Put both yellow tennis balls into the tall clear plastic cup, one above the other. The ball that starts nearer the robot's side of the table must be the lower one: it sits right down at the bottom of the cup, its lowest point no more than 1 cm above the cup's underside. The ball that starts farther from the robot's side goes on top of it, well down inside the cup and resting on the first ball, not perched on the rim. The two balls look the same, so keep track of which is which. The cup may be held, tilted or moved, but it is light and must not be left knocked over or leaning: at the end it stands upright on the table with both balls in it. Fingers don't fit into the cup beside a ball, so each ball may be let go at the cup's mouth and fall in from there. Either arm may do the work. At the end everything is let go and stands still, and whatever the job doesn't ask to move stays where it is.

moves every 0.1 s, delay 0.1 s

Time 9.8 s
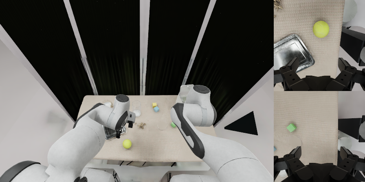C548 R569695349499600497495497400085e564610232 L468722352486599492495491401085e444603257

L530539494495498503500
L526533496496498503500
L519522499497499502500
L515518501498499502500
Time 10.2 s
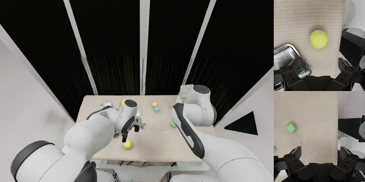C548 R569695349499600497495497400085e564610232 L476732349483598488496487401085e447602267

L512516502
L512515501499499503500
L511515500499499503500
L511515500498500503500
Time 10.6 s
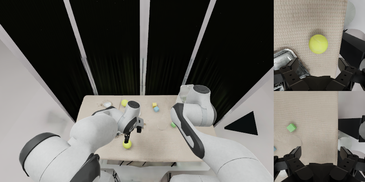C548 R569695349499600497495497400085e564610232 L479735349482598487497486401085e449601272

L511514501
L510514501
L510514501
L509512501
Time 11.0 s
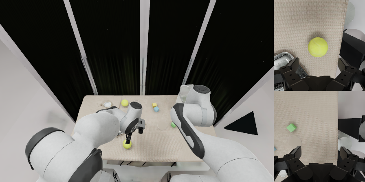C548 R569695349499600497495497400085e564610232 L481738348481597486497485401085e450601276

L507509501
L505507501
L504506501
L504505501
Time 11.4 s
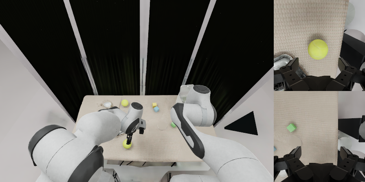C548 R569695349499600497495497400085e564610232 L482739348481597485497484401085e450602278

L504505501
L504505501
L503504500
L501503500
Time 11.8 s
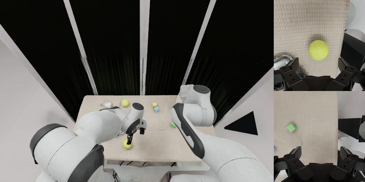C548 R569695349499600497495497400085e564610232 L482740348480597486497485401085e450602279

hold
hold
L499498501
L499498501
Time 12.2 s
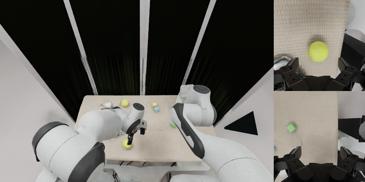C548 R569695349499600497495497400085e564610232 L483741348480597485497484401085e451602281

L498498500
L498499500
L498499500
L498499500
L498499500
L496507499
L494516497
L492529495
L491540492
L491545491
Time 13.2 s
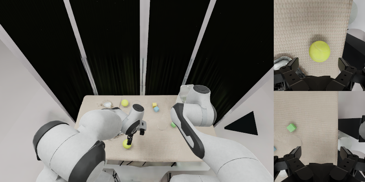C548 R569695349499600497495497400085e564610232 L482744349479597487497486401085e451602283

L491546491
L493539493
L494532494
L496522496
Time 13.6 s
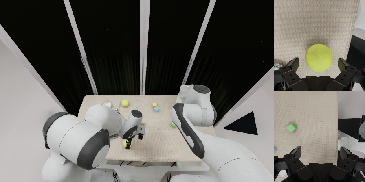C548 R569695349499600497495497400085e564610232 L479755346479597486497485401085e452604293

L497516497
L498510498
L498507499
L498505499
